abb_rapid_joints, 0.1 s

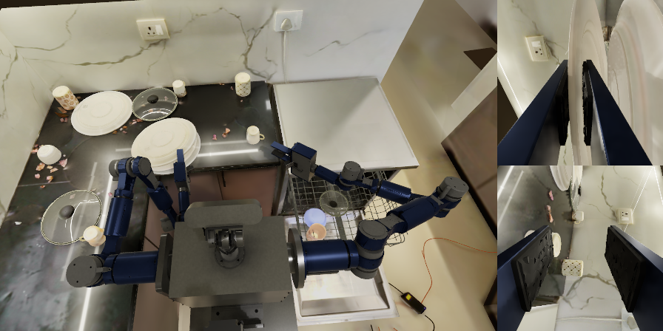R joints -27 24 12 -127 1 13 -16, 461 -178 140, 66 74 -14, 9 10 99, 40. L joints -13 97 71 -121 -17 117 -74, 514 226 74, 99 12 9, 8 9 -99, 7. Camera -167 -45 1032, 53 -2 -85, -6 -100 -1
T_ROB_R: MoveAbsJ [-27.0,24.4,11.6,-126.5,0.9,12.6,-16.1], vmax, fine, tool0;
T_ROB_R: g_MoveTo 39.6;
T_ROB_L: MoveAbsJ [-12.7,96.6,70.5,-121.3,-17.2,117.5,-74.0], vmax, fine, tool0;
T_ROB_L: g_MoveTo 6.9;

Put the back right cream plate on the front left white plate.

T_ROB_R: g_MoveTo 40.3;
T_ROB_L: MoveAbsJ [-12.5,96.6,70.6,-121.3,-17.1,117.5,-74.0], vmax, fine, tool0;
T_ROB_L: g_MoveTo 0.0;
